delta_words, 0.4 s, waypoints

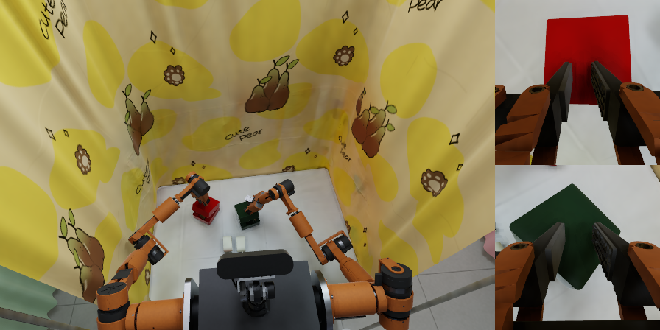R -33 1357 679, -34 90 28, 46 -10 88, 28. L -261 1357 707, -1 99 16, 87 8 -48, 20. Camera 1481, -2 82 57, 100 3 0

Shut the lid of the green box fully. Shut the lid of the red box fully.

R right 4 down 10 near 8 tipaway 0 open 2 L left 5 down 11 near 9 tipaway 0 close 1
